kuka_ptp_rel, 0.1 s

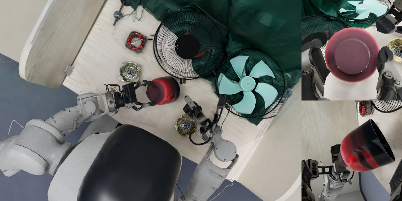R joints -103 -86 99 -112 -7 4 69, 334 -89 157, 48 85 -23, -8 -22 -97, 120. L joints 113 -65 -69 -115 89 -19 10, 295 42 162, 64 -76 -12, -76 -64 -5, 74. Camera 218 6 1387, 4 2 -100, 45 -89 0

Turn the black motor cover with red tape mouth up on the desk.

R: PTP_REL {A1 -0.25, A2 -0.85, A3 -0.02, A4 1.15, A5 1.59, A6 -0.27, A7 0.48}
L: PTP_REL {A1 -0.64, A2 -0.94, A3 0.37, A4 3.04, A5 0.55, A6 0.81, A7 5.52}
L: GRIP(33.4)
